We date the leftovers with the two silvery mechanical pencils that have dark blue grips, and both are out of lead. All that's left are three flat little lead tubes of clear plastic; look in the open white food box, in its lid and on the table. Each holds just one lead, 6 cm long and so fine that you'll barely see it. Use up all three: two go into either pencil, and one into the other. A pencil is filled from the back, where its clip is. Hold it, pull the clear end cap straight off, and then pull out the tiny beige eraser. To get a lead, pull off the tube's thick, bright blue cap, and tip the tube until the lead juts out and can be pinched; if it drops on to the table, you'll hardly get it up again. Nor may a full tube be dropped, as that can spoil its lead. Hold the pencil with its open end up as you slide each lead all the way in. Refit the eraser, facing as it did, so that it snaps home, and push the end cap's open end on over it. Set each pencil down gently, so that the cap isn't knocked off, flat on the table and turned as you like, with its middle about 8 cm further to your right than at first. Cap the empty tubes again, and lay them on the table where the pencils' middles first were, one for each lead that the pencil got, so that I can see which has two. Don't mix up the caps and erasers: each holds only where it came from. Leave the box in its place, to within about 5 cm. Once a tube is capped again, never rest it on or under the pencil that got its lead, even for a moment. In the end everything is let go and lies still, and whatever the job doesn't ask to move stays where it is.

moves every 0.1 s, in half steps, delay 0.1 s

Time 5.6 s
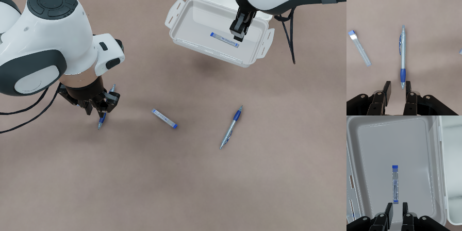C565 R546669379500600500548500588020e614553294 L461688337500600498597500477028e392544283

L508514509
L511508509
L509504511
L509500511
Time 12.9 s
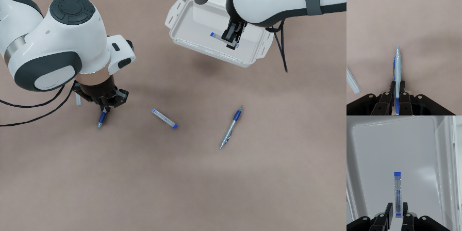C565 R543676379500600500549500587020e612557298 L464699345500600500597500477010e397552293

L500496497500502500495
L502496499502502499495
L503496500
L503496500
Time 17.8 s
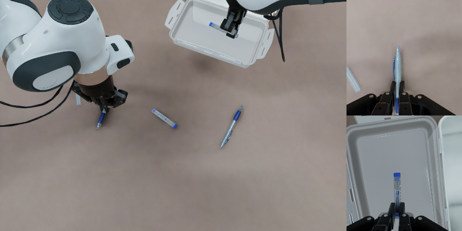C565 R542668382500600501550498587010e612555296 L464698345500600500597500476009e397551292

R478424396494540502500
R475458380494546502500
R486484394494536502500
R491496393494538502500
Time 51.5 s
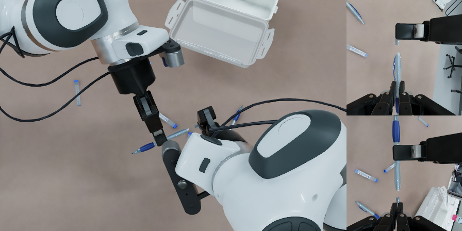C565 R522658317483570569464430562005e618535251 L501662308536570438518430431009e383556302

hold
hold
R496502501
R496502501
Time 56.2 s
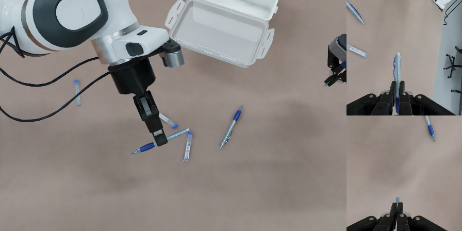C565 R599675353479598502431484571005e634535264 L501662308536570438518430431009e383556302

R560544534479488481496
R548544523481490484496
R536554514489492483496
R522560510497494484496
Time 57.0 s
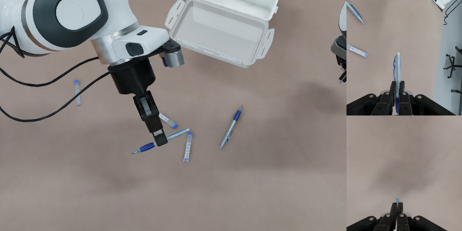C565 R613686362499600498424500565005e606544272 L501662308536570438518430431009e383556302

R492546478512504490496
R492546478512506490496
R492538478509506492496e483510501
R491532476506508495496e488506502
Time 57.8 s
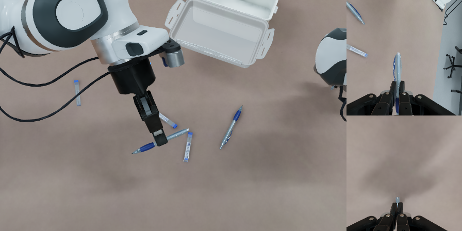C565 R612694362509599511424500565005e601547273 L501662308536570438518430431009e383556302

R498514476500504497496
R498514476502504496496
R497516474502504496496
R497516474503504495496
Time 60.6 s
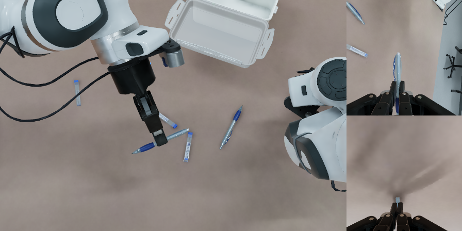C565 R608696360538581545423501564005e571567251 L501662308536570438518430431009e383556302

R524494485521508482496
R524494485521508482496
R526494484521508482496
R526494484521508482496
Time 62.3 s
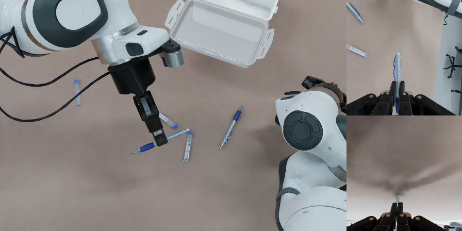C565 R609694360551561560423501564005e560593228 L501662308536570438518430431009e383556302

R519492495498506501496
R518494493498506501496
R518496493
R518496493
R518496493
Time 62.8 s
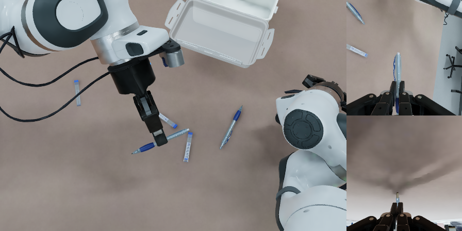C565 R610693360551561560424500565005e560593228 L501662308536570438518430431009e383556302

R515496493
R512496493
R508496494
R505498493
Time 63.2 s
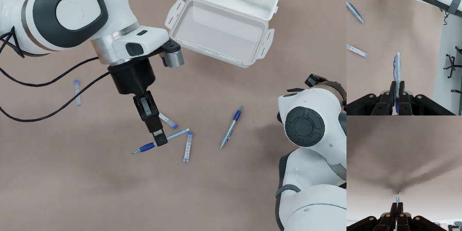C565 R611693360553561559425500567005e560593228 L501662308536570438518430431009e383556302

R502498496
R499500496
R496500495
R496500495
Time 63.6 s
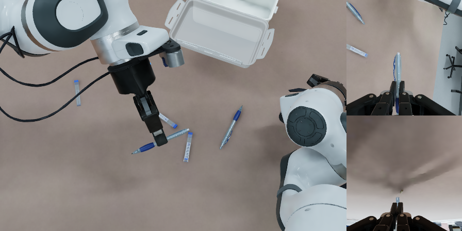C565 R612693360553561559425501567005e560593228 L501662308536570438518430431009e383556302

R495500497
R495500497
R496500495
R497500497
hold
R503494500
R505486506
R510476512
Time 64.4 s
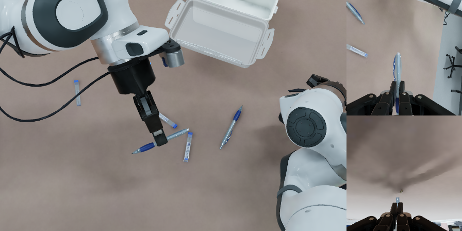C565 R612692360553561559425501566005e560593228 L501662308536570438518430431009e383556302

R514470517
R510478512
R506490508
hold
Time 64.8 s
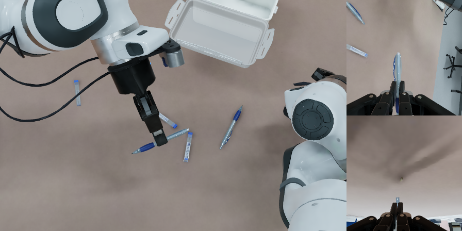C565 R614688361553561559426500567005e561591229 L501662308536570438518430431009e383556302

R500504503
R498504504
R500504506
R500504506
R500504506
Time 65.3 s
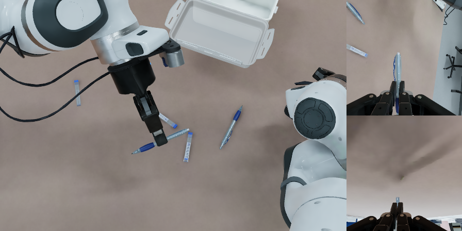C565 R614688361553561559426500567005e561590229 L501662308536570438518430431009e383556302

R498504504
R497504503
R496506501
R496504501
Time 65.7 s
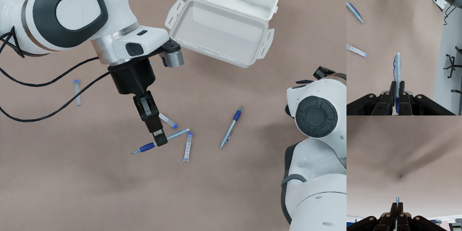C565 R614688362553562559425500567005e561589230 L501662308536570438518430431009e383556302

R497504500
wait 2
R497498503498506507496
R497494505493512514496
R495490507487520524496
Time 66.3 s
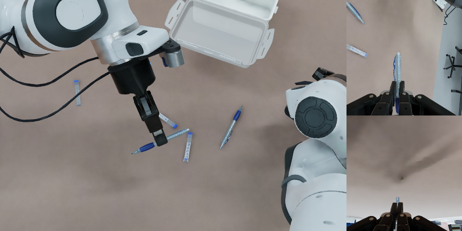C565 R614688361552562558425501566005e561588231 L501662308536570438518430431009e383556302

R492488506481528534496
R488486505475530542496
R484486503472530544496
R483488501472530547496
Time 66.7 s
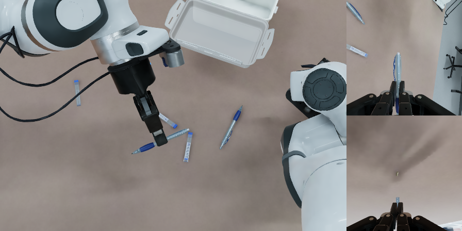C565 R615686363550572548434495575005e564579238 L501662308536570438518430431009e383556302

R479488500472530547496
R476488499472530547496
R473488499471528546496
R470486502472528544496
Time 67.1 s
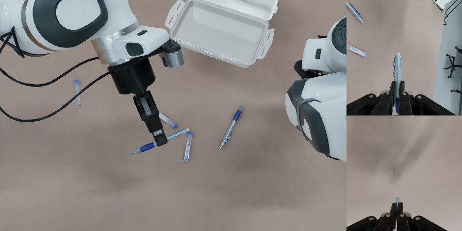C565 R615685364539586532449492586005e573564248 L501662308536570438518430431009e383556302

R469486503473526546496
R467484504475526545496e583434561
R466482503473526546496e584440560
R463482502475526547496
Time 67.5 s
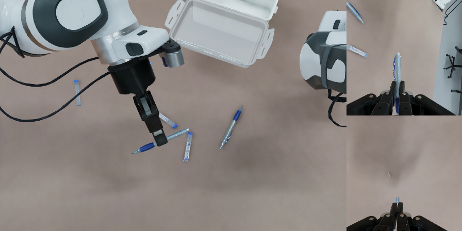C565 R614683364525596516465494593005e583554258 L501662308536570438518430431009e383556302

R461482504475528547496
R461512504480522538496
R459540504485516531496
R456548500491508521496
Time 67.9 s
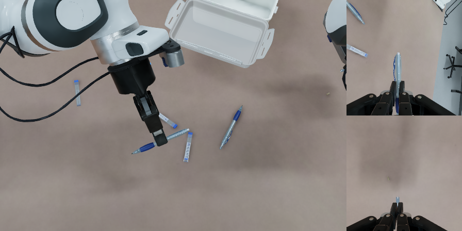C565 R615682365507600503479498598005e594549266 L501662308536570438518430431009e383556302

R461556497493502511496
R463554497497500505496
R469554500
R479552502
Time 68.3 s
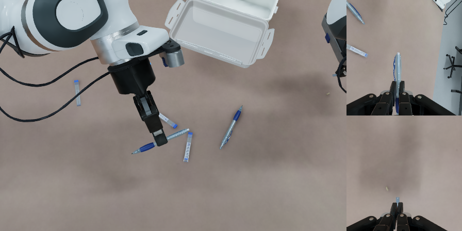C565 R612687365499600501482499598005e596549272 L501662308536570438518430431009e383556302

R485550504e461536525
R491548505e460538523
R491546505
R491542505
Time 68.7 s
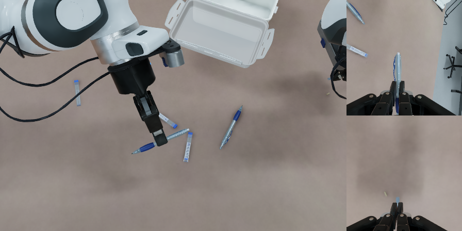C565 R611691364498600501482499598005e596550274 L501662308536570438518430431009e383556302

R491540505
R490540506
R490540506
R491538505
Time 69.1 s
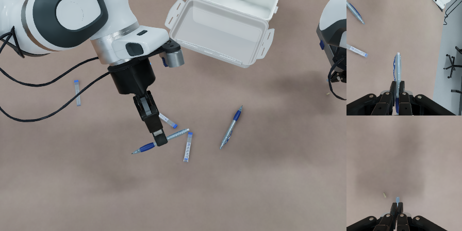C565 R611693364498600501482499598005e595551275 L501662308536570438518430431009e383556302

R491536505
R491534502
R490532503
R490530503
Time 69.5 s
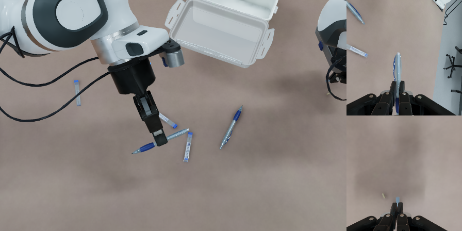C565 R611694365498600501482499598005e595552275 L501662308536570438518430431009e383556302

R491530502
R491530502
R496528501
R502526499496500495496
R507518496496500495496
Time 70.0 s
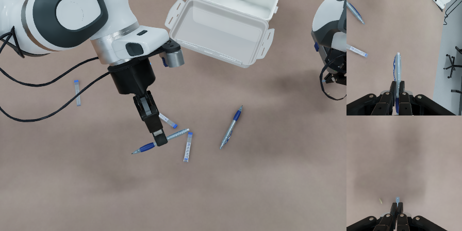C565 R608695365498600502481498598005e593553276 L501662308536570438518430431009e383556302

R507510496
R506502498
R500496497
R497492497
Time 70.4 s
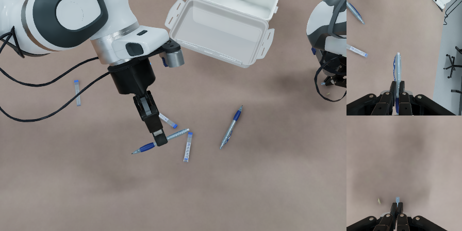C565 R610698365501600500481500598005e589556277 L501662308536570438518430431009e383556302

R497492497
R499492496
R499494496
R496494495
R496494495
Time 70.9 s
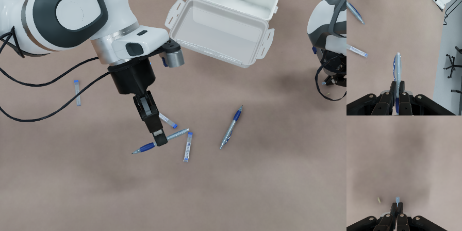C565 R610698366501600500481500598005e589556277 L501662308536570438518430431009e383556302

R493496495
R495496494
R496496495
R498496494
R500498494
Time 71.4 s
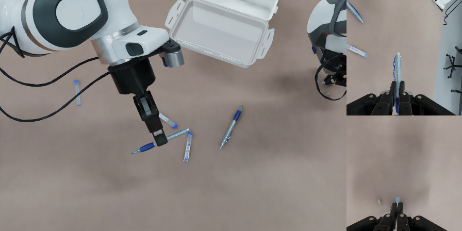C565 R609697366500600500481500598005e589556277 L501662308536570438518430431009e383556302

R502500493
R503502495
R505502496
hold
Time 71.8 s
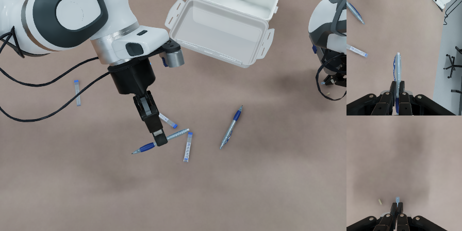C565 R609697365499600500482500598005e590555277 L501662308536570438518430431009e383556302

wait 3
L496506511504494505492
L492512522508488509492
L484520540515480518492
L473528552522472526492
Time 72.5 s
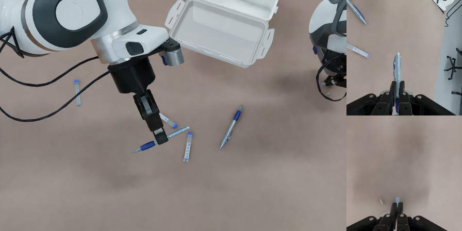C565 R609697365499600500481500598005e590555277 L501662310537571440521431431009e383555302

L466532560528468534492
L459532563532468538492
L458530564533468540492
L459526566533468540492
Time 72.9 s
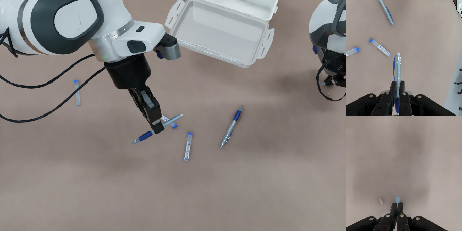C565 R609697365499600500481500598005e590555277 L498668318535581453540441430009e386553298

L459526566532466538492
L459528566531466537492
L459528566531466537492
L459528566531466537492
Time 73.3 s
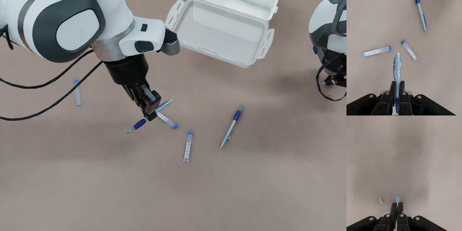C565 R609697365499600500481500598005e590555277 L494672328526592470561460431009e391549293

L462528566530466535492
L464526566531466534492
L469526568530466532492
L470530570530466532492
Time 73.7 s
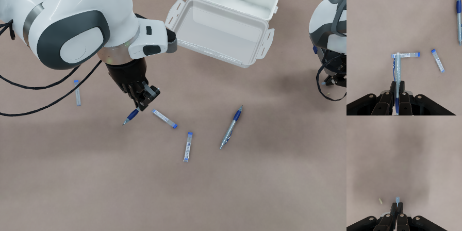C565 R609697365499600500481500598005e590555277 L489677336515598485576479438009e395549290

L478546558522474526492
L486560543515480518492
L495560528507488512492
L500566521505494506492
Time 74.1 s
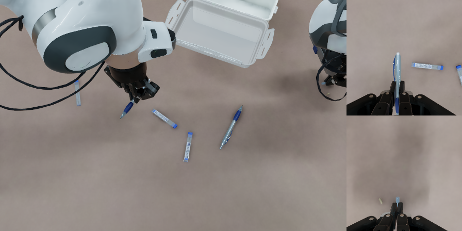C565 R609697365499600500481500598005e590555277 L484682344503600499586497449009e401550289

L504564517504498505492
L506558516
L506548513
L506540513
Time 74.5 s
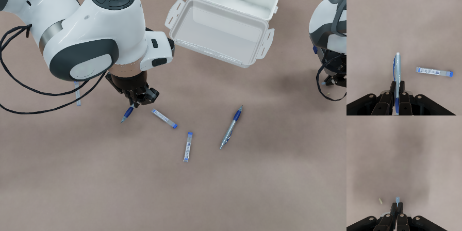C565 R609697365499600500481500598005e590555277 L484689344501600499587498450009e403553291

L506534513
L506532513
L506530513
L505530512
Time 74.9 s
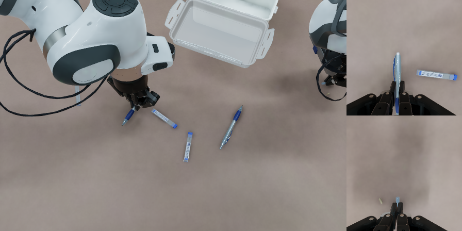C565 R609697365499600500481500598005e590555277 L484694344501600499587499450009e404556293

L505528512
L505526512
L505524512
L505520512
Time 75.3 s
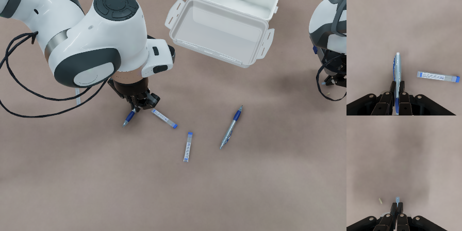C565 R609697365499600500481500598005e590555277 L484696344501600499587499450009e405557294

L505518512
L505516512
L503514513
L503512510
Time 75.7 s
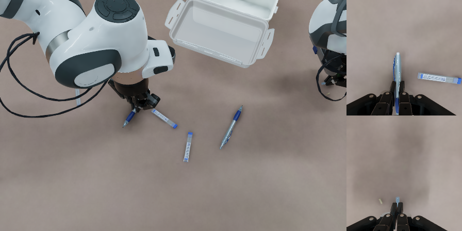C565 R609697365499600500481500598005e590555277 L484697345501600500587499450009e405557294

L504510507
L503506503
hold
hold
